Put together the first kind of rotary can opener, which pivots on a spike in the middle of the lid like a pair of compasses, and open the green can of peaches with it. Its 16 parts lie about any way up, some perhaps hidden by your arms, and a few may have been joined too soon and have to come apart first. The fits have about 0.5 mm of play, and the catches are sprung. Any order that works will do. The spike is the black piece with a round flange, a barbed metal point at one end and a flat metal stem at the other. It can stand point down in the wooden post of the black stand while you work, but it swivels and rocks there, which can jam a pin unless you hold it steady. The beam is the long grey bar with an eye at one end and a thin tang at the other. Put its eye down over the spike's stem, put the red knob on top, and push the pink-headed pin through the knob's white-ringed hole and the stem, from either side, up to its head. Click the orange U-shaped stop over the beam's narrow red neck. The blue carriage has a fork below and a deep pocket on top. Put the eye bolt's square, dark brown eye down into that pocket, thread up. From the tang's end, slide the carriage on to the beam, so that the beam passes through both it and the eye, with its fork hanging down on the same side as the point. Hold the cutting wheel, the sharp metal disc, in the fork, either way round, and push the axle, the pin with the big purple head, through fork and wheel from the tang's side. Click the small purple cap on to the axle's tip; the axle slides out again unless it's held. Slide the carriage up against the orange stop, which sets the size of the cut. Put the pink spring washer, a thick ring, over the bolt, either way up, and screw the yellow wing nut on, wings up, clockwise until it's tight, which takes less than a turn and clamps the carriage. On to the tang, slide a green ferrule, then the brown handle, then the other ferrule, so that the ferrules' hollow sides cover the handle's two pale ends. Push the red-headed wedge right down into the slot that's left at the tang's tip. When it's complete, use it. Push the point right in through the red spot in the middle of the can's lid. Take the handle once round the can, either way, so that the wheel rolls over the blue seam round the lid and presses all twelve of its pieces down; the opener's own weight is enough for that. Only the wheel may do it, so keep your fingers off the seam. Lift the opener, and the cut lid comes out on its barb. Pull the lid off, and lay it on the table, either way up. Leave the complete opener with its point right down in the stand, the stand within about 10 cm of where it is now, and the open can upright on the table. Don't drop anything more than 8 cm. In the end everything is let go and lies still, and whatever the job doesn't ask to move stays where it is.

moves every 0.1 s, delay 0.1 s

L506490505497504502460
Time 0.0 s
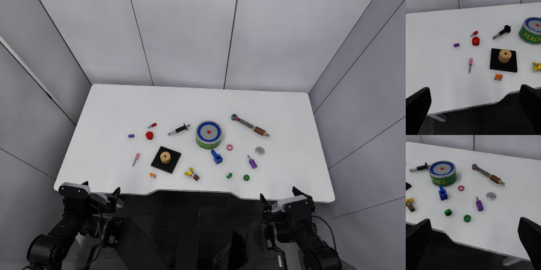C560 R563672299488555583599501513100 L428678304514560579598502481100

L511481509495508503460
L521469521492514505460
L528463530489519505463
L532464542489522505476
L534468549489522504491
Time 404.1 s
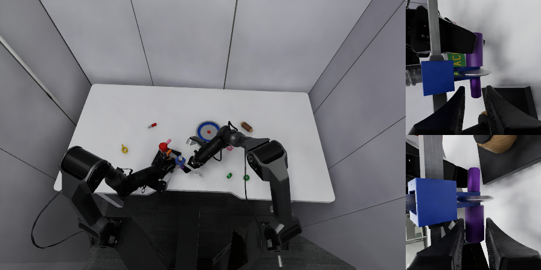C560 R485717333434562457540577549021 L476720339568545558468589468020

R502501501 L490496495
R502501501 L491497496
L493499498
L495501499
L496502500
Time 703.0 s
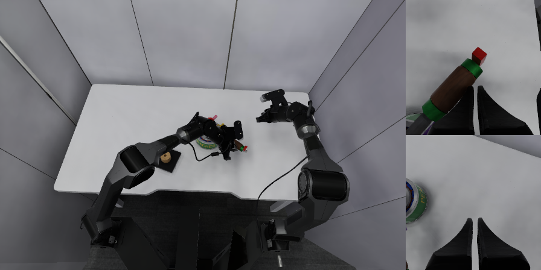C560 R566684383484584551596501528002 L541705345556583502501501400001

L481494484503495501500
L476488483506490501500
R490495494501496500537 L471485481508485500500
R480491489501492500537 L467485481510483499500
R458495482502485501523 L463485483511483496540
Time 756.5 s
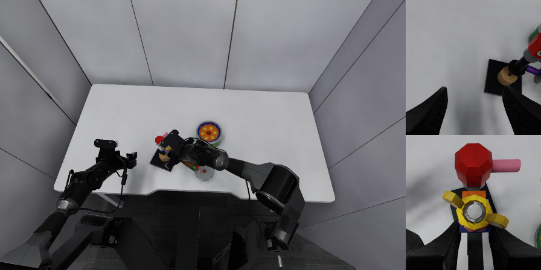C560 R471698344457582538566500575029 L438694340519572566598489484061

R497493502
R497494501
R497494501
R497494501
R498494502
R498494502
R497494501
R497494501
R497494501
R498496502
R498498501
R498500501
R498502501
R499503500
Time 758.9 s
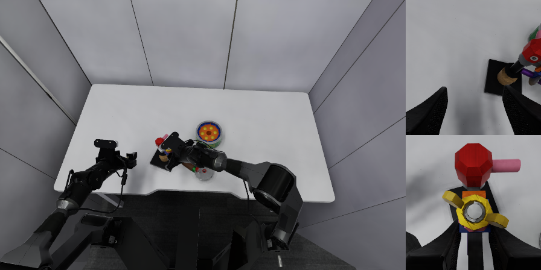C560 R471702344456581538566500575029 L438694340519572566598489484061

hold
hold
hold
hold
hold
hold
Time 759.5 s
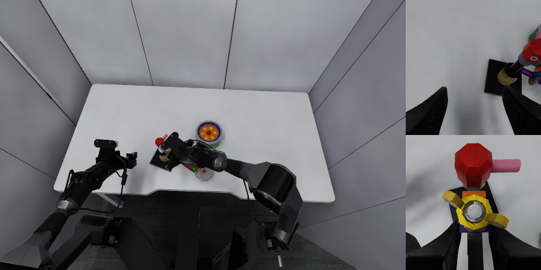C560 R471702344456581539566500575029 L438694340519572566598489484061

hold
R501500499
R502501499
R502504499
R502506499
R501507499
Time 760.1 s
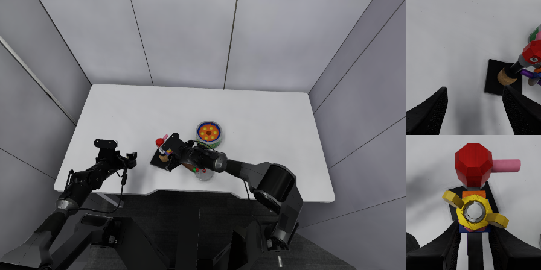C560 R471703344456581539566499575029 L438694340519572566598489484061

R501508500
R500510500
R500512500
R500513500
R501515499
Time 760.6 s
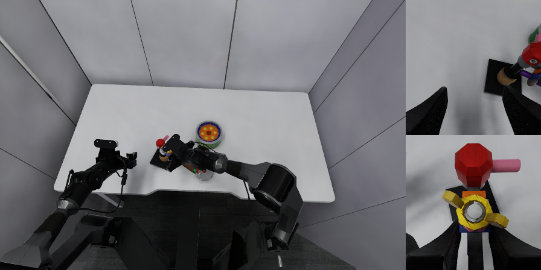C560 R471704344455580540566500575029 L438694340519572566598489484061

R502516499
R502516498
R502510498
R502506499
R502506499
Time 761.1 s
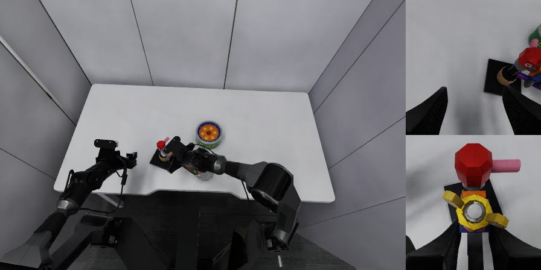C560 R471708344455580540566500575029 L438694340519572566598489484061

R502506499
R502506499
R502506499
R502506499
R502506499
R502506499
R502506499
R502506498
R502506498
R502506499
R502506499
R502506499
R502506499
R502506499
R502506499
R502506499
R502506499
R502506498
R502506498
R502506499
R502506499
R502506499
R502506499
R502506499
R502506498
R502506498
R502506498
R503508498
R505511497
R505511497
R506513496
R506515496499500497490
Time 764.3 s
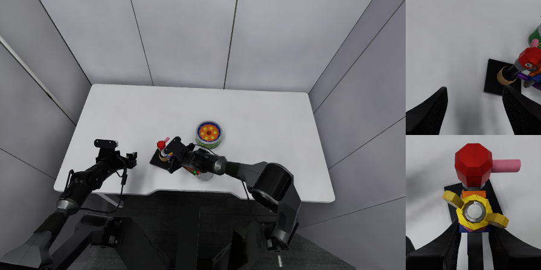C560 R471708344454579541566500575029 L438694340519572566598489484061

R506515496498500497490
R506514496498500497490
R506514496498500496490
R506514496498500496490
R506514496497500496490
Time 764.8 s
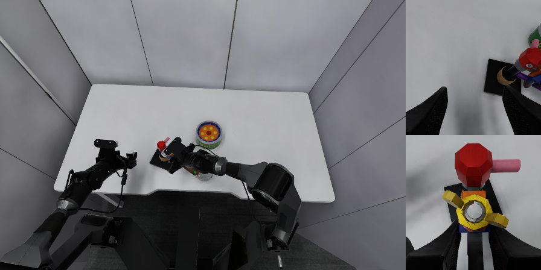C560 R471708343453578541566500575029 L438694340519572566598489484061

R506514497497500496490
R506514496497500496490
R506514496497500496490
R506514496498500496490
R506514496498500496490
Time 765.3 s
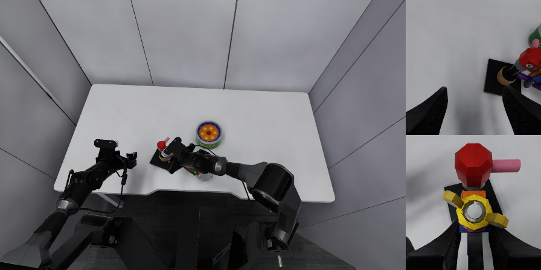C560 R471708343453578541566500575029 L438694340519572566598489484061

R506514496497501496490
R506514497497500496490
R506514497497500496490
R506514496498500496490
R505514496497500496490
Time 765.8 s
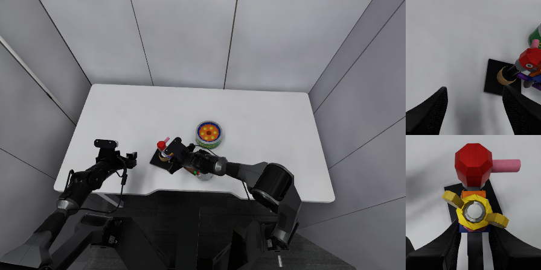C560 R471708343453578541566500575029 L438694340519572566598489484061

R506514496497501496490
R506514497497500496490
R506514496497501496490
R506514496497500496490
R506514496497500496490
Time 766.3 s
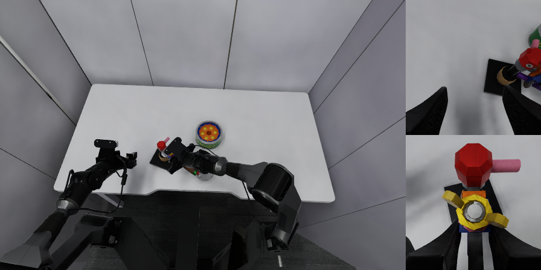C560 R471708343453578541566500575029 L438694340519572566598489484061

R506514497497500496490
R506514496497500496490
R505514496497500496490
R505514496497500496490
R506514496497501496490
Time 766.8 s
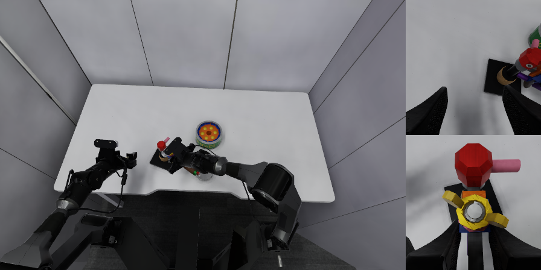C560 R471708343453578541566500575029 L438694340519572566598489484061

R506512497498501496490
R506510497497501496490
R505509497497500496490
R505507497497500496490
R505507497497500496514
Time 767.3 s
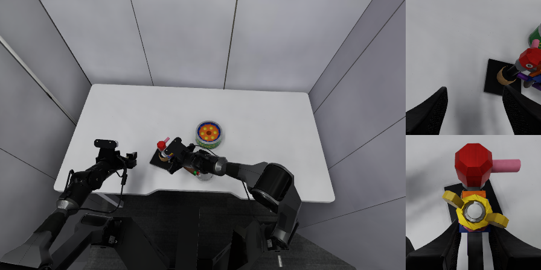C560 R471708343453578541566500575029 L438694340519572566598489484061

R505508498497500496513
R505508498498500496511
R508515495496501494500
R510519494495501493500
R511519494495501493500
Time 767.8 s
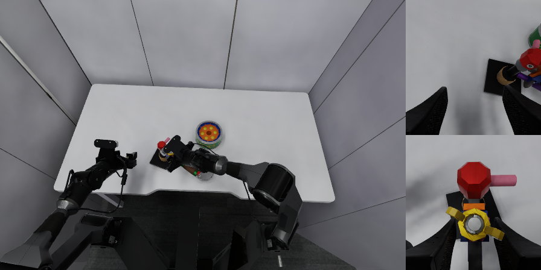C560 R470705344450576543566500575040 L438694340519572566598489484061

R511520494495501493500
R511520493495500493500
R516513490495501493500
R521506486496500492500
R526500483495501492500
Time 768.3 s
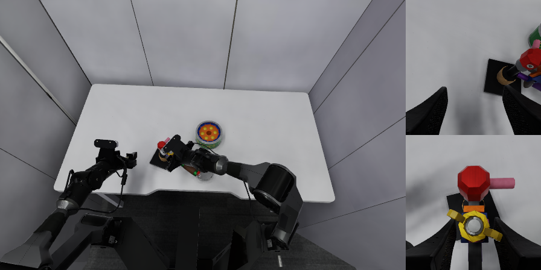C560 R470704344450575543566501576040 L438694340519572566598489484061

R530500480494501491500
R531498478493501490500
R530495478493501490500
R530495478492500489500
R530495478492500489500
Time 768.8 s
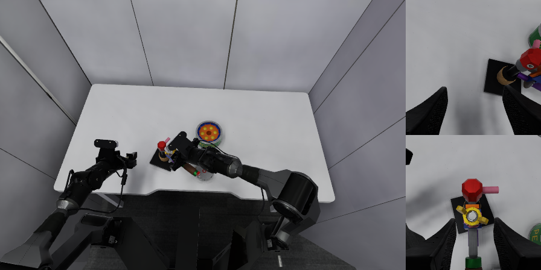C560 R475688341448572545566500575040 L438694340519572566598489484061

R528498479492500489500
R525499482493500490500
R519508486493500490500
R514516489493500490500
R511523490493500490500
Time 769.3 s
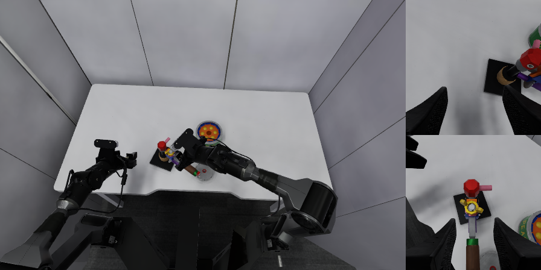C560 R481678337449573545566500575040 L438694340519572566598489484061

R511524491493500491500
R510524491493500491500
R510524491493500491500
R510524492494500491500
R511524492493500491500
R510524491493500491500
R510524491493500491500
R511524492493500491500
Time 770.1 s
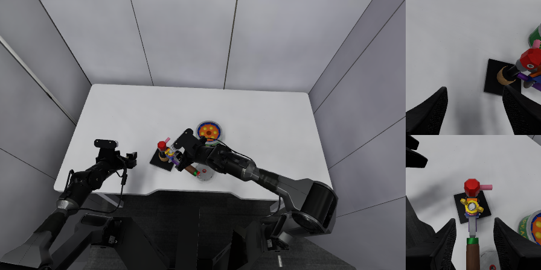C560 R481678336449574544566500575041 L438694340519572566598489484061

R510524492493501491500
R510524492493500491500
R511524492493501491500
R511524492493500491500
R511524492493501491500
R511524492493500491500
R511524492493501491500
R511524492493500491500
R511524492493500491500
R511524492493500491500
R510524491493501491500
R510524491493501491500
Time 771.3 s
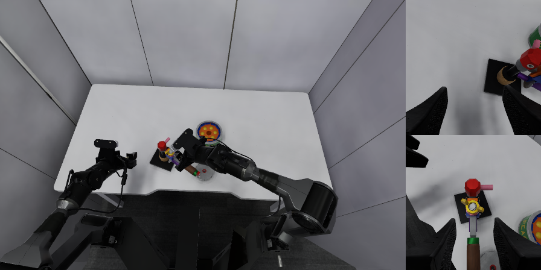C560 R481678336449574544566500576041 L438694340519572566598489484061

R509522493494501492500
R508521494495500493500
R508520494495500493500
R508520494495500493500
R508520494495500493500
R508520494495500493500
R508520494495500493500
R508520494495500493500
R508520494495500493500
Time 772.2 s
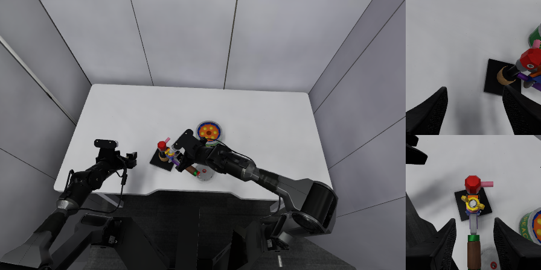C560 R482679336450575543566500575041 L438694340519572566598489484061

R508519495496500494500
R506515496497500495500
R503509498498500497500
R502505499
R501504499
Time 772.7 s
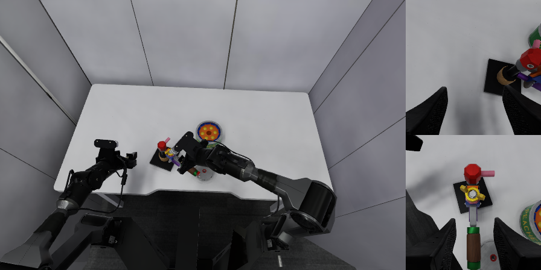C560 R483683334454579541566499575041 L438694340519572566598489484061

R501504499
R501504499
R501504500
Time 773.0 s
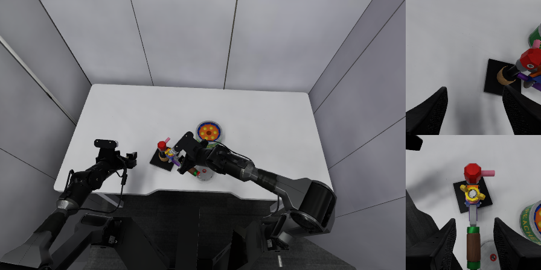C560 R483683334454579541566499575041 L438694340519572566598489484061

done
